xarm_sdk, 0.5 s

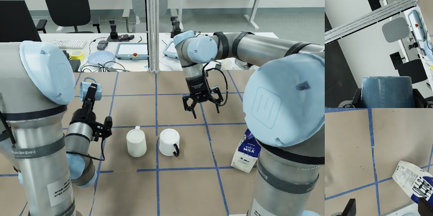R 438 -202 186, -36 -32 -87, -6 -93 37, 87. L 489 234 276, 100 -3 7, 8 37 -92, 70. Camera -125 1 773, 72 -3 -69, -4 -100 1
right.set_servo_cartesian([438.5, -202.1, 185.7, 157.2, 18.7, -11.1])
right.set_gripper_position(848)
left.set_servo_cartesian([488.7, 234.3, 275.8, -85.5, 21.9, -89.9])
left.set_gripper_position(676)

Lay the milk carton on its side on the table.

right.set_servo_cartesian([428.0, -363.6, 160.3, 170.5, 52.7, -28.5])
right.set_gripper_position(850)
left.set_servo_cartesian([437.2, 126.0, 224.0, -119.1, 61.2, -117.7])
left.set_gripper_position(282)
